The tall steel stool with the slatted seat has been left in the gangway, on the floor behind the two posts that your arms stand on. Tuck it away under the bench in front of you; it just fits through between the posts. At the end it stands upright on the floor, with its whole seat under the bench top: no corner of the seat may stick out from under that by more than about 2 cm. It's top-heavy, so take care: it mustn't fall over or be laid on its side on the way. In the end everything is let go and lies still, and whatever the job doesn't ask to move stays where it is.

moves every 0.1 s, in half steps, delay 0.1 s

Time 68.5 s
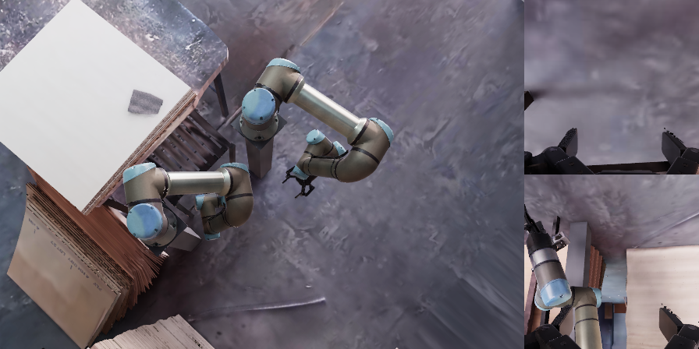C578 R531999342428539442563501422087 L435999357467590530431499427087

L486498511
L484500512
L480500517
L480500517
L480498517
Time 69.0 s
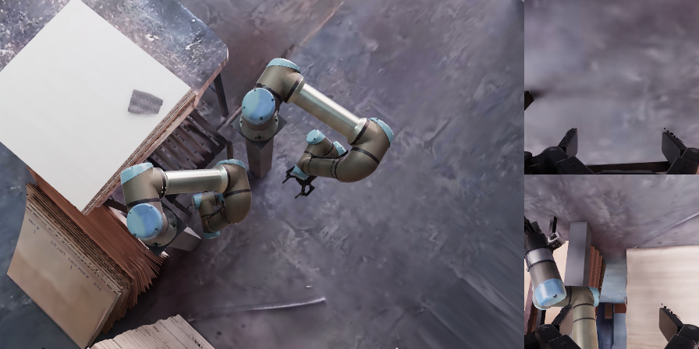C578 R531999342428539442563501422087 L432999360467590530431499427088

L479498516
L479500516
L481500514
L480500517
L482498516
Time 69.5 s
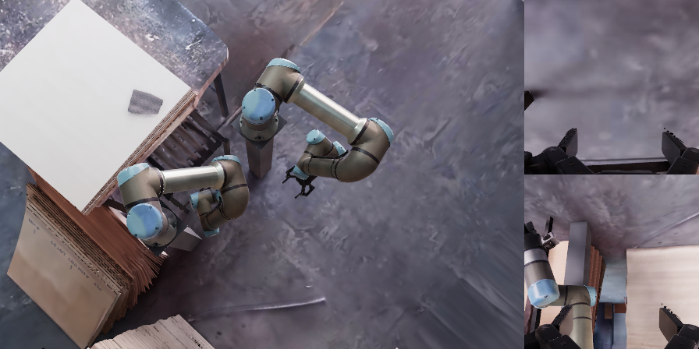C578 R531999342428539442563501422087 L428999363467590530431499427088

L480500517
L486500511
L486500511504500502500
L484498512
L480498517
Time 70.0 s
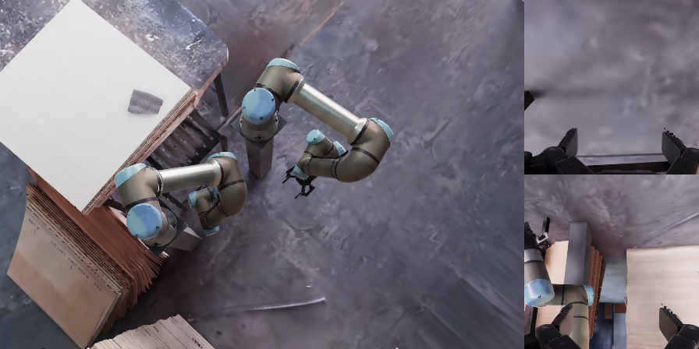C578 R531999342428539442563501422087 L425999366467589530431499427088

L480500517
L482500516
L482500516
L482498516502500503500
L482500516
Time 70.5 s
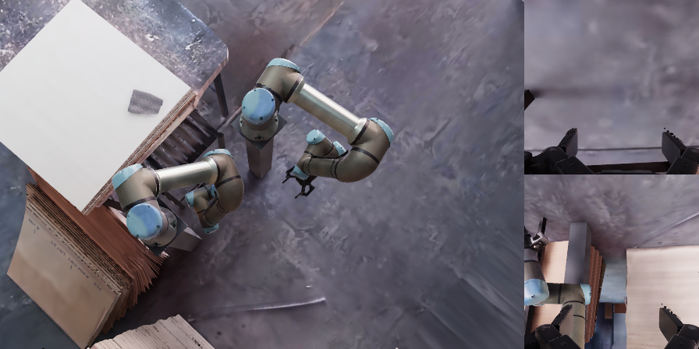C578 R531999342428539442563501422087 L421999369466589531431499427088

L482498516
L480500517
L480498517
L487500512
L486498511501498502500
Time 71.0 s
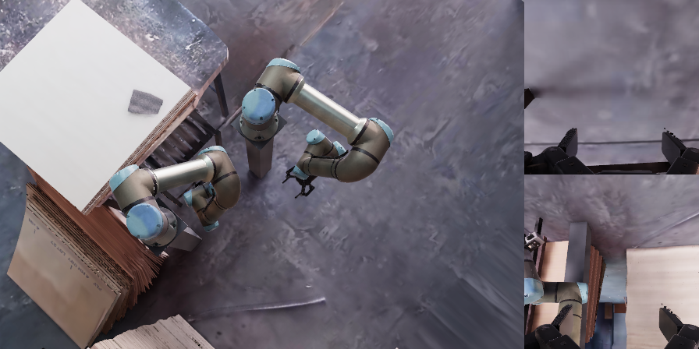C578 R531999342428539442563501422087 L418999373465588532431499427087

L487500512
L480498517502498503500
L483498518
L482498516
L482500516503500500500
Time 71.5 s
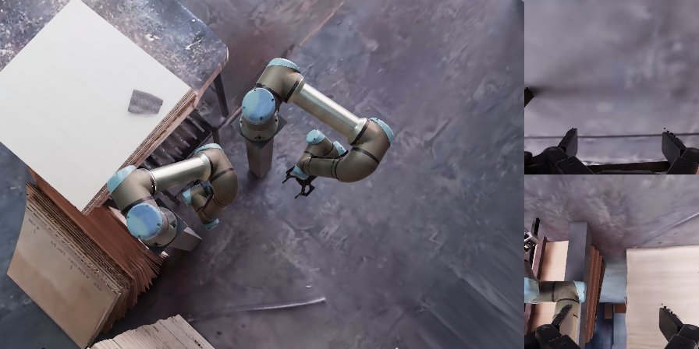C578 R531999342428539442563501422087 L415999376464588532432499427088

L480500517
L480500517504500502500
L480498517
L483498518
L483498518
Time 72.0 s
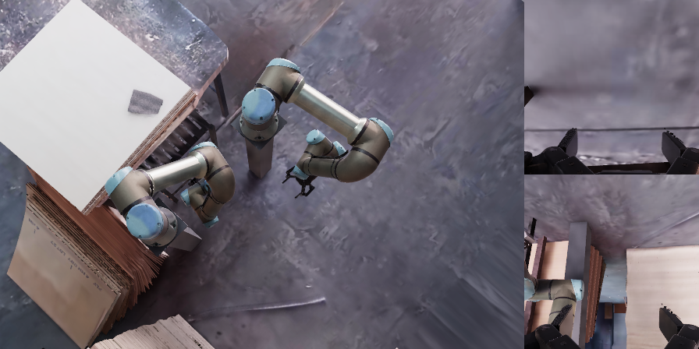C578 R531999342428539442563501422087 L411999379464587533432500427087

L488498514501500502500
L487498512
L485498514502500503500
L482498516
L482500516
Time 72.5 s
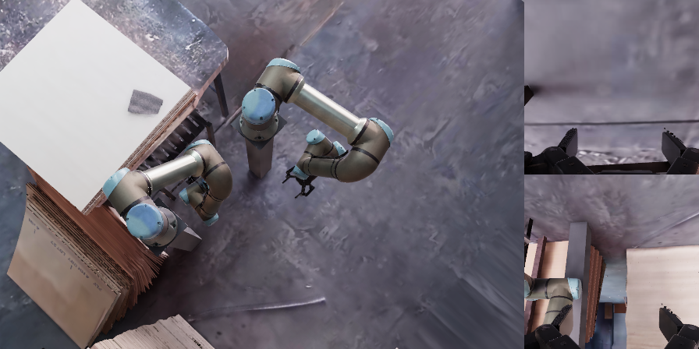C578 R531999342428539442563501422087 L408999382463586534432499427087

L480498517503500500500
L483500518
L483498518504500502500
L483498518
L482498516
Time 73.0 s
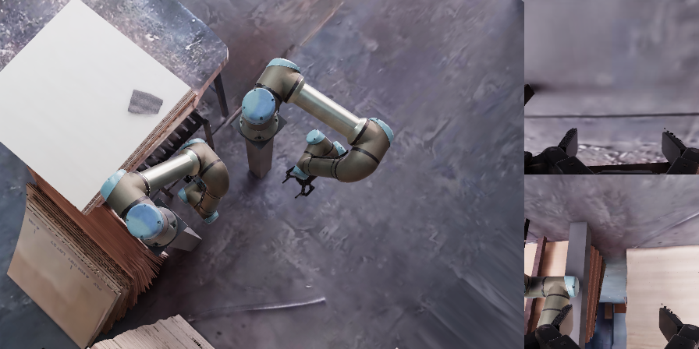C578 R531999342428539442563501422087 L404999385462586535432500427088

L480498517501498502500
L483498518
L487498512
L488498514502500503500
L489498516
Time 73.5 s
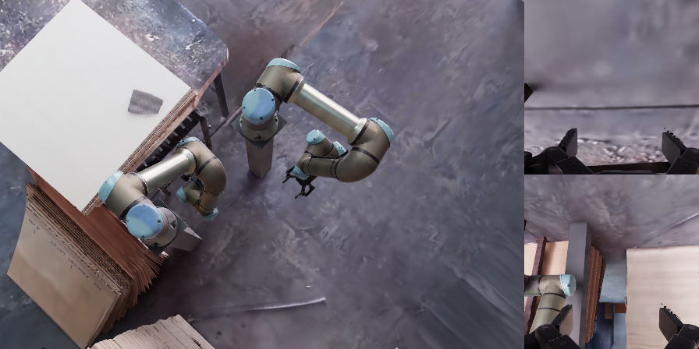C578 R531999342428539442563501422087 L400999388461585535432499426088

L484498519
L485498516
L486498515
L487498512503500500500
L488498514
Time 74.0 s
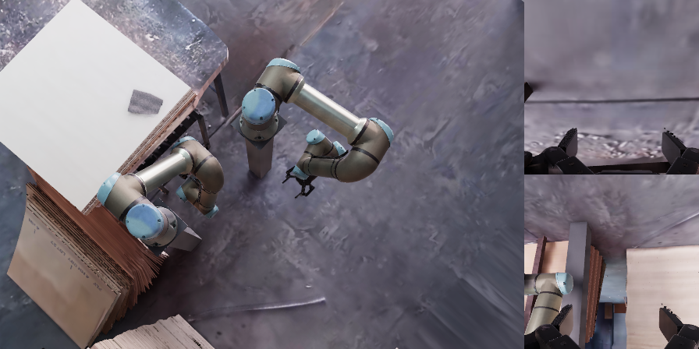C578 R531999342428539442563501422087 L398999391460584536432499426088

L490498513
L488498511
L492498509
L492498509501500502500
L493498508
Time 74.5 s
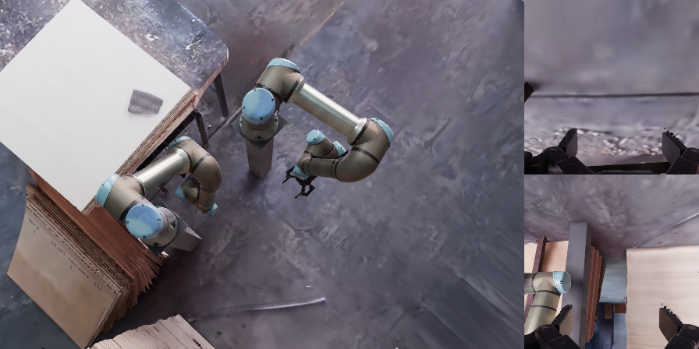C578 R531999342428539442563501422087 L395999393460584536432500427087

L493498508
L493498508
L496498508
L496498508
L495498506503498500500
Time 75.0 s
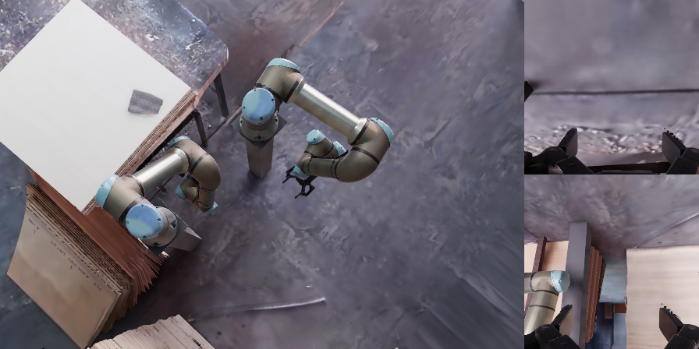C578 R531999342428539442563501422087 L394999394459584537432499427088

L495498506
L495498506
L495498506
L495498506
L496498505
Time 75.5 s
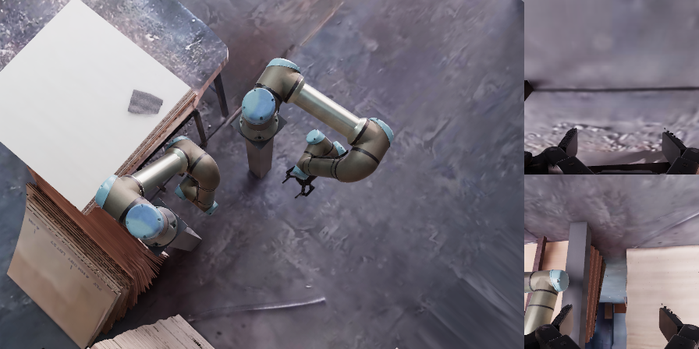C578 R531999342428539442563501422087 L393999395459583537433500426088

L495498506
L495498506
L495498506
L498498504
hold
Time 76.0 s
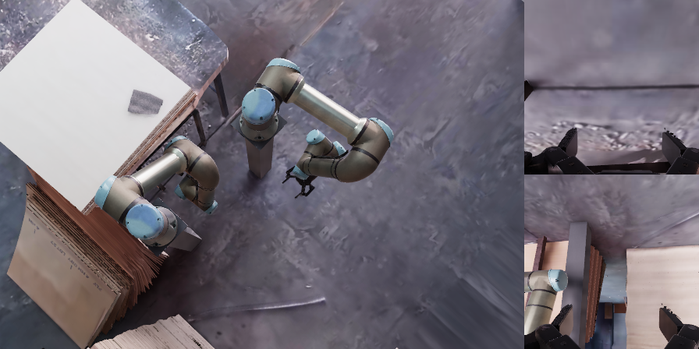C578 R531999342428539442563501422087 L392999396459583537433500426088

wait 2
L513486490
L524472479
L550450463
L563436458
L576424451
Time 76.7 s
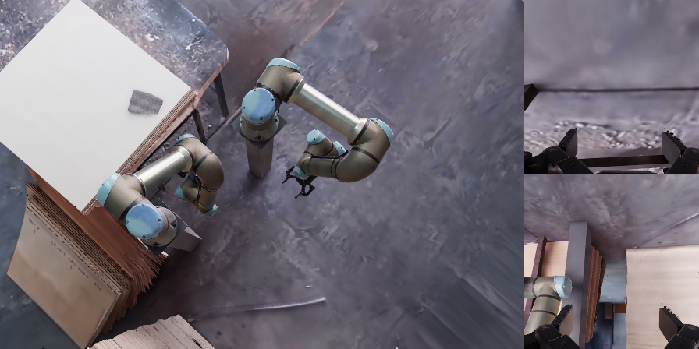C578 R531999342428539442563501422087 L397999391459583537433499426088

L580420453
L575426457
L567434463
L537462480
L520482493
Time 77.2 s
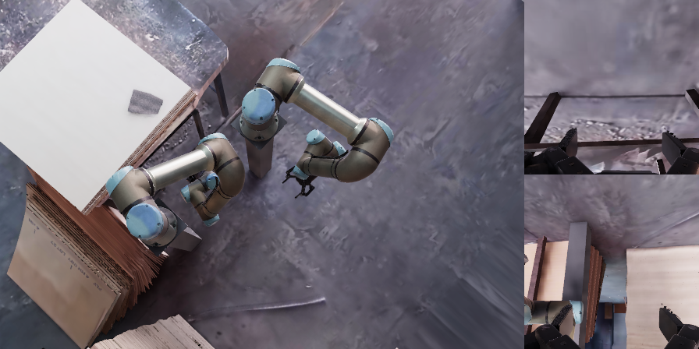C578 R531999342428539442563501422087 L412999381459583537433500426088

hold
hold
hold
hold
hold
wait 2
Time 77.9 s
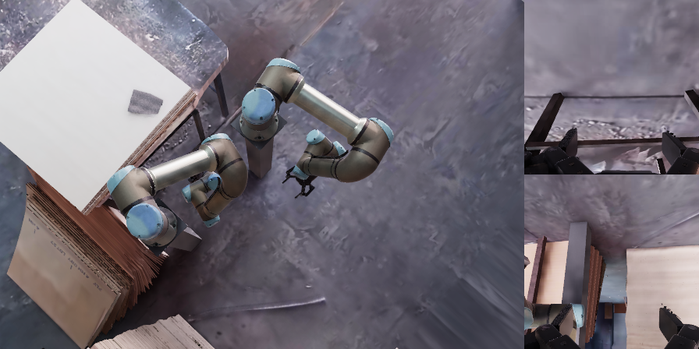C578 R531999342428539442563501422087 L414999381459583537433500426088

hold
hold
hold
hold
hold
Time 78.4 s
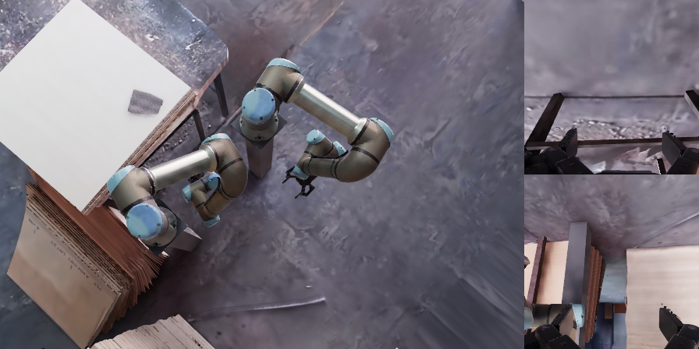C578 R531999342428539442563501422087 L414999381459583537433500426088

hold
hold
hold
hold
hold
